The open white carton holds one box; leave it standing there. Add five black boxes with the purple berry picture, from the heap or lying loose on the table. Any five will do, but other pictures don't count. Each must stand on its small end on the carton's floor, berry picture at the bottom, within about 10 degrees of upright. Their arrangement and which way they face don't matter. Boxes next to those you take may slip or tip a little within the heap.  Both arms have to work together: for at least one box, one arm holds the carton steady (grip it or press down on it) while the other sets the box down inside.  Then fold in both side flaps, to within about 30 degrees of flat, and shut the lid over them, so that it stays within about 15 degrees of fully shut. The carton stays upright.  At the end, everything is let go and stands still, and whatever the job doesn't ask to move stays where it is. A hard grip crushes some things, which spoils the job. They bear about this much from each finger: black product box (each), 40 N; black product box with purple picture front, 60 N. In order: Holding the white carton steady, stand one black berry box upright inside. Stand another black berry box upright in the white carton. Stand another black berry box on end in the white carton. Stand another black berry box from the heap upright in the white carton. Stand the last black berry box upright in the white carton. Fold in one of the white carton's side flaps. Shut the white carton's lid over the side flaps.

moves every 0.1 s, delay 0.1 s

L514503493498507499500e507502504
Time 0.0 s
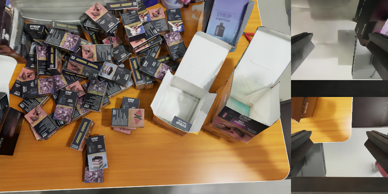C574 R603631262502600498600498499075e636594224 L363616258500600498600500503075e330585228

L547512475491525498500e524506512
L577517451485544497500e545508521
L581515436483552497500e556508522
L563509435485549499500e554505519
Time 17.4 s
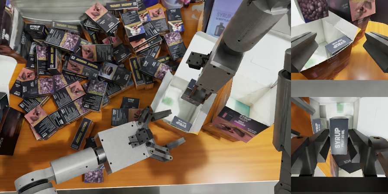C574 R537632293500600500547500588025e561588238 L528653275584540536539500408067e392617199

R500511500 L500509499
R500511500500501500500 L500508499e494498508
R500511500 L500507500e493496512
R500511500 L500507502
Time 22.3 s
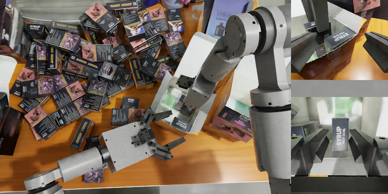C574 R537660292500600499549501587032e565599229 L529657276584540536540499408067e389614207

R500489501500500499509 L500488500
R500490501500500500514 L499489500499499501500
R500490500500500500509 L498489500497498502500
R500490500500500500508 L496491499494495505500
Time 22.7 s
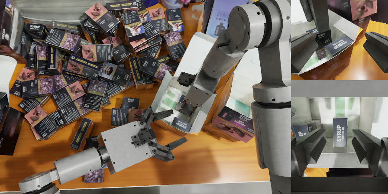C574 R537655292500600499549501587043e564597231 L529653276583542537541498409067e389613208

R500490500 L493492498492492507500
R500491500 L493492497490491509500e511492511
R500492501 L493492496488491509500e512486521
R501492501 L492490499489491509500
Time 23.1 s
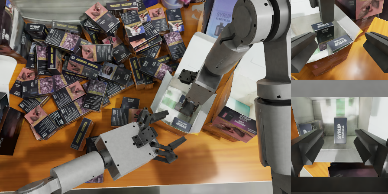C574 R537651292500600499549501587047e564596232 L526649275573556539552491415067e393611210

R500493500 L493491497489491509500
R500493500 L493491496489491509500
R500493500 L493491497488490509500e520473528
R500496500 L497493499493494505500e509479524
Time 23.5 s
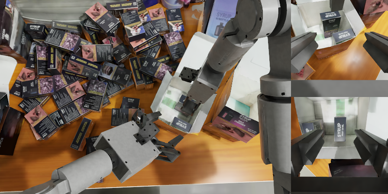C574 R537648292500600499549501587047e563595233 L522647273558572537566485426067e401605215

L499497501
hold
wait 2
L485507509498496503500e497499503
L446524530494485509500e488495511
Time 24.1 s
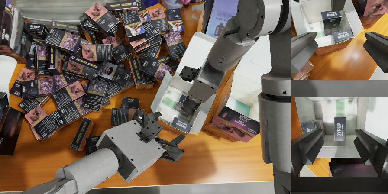C574 R537648292500600499549500587047e563594233 L520645274554576537569485429067e403600221

L404537548489472514500e479492518
L382535552488466516500e475490521
L387524542491468515500e477489519
L423512525495478510500e484492513
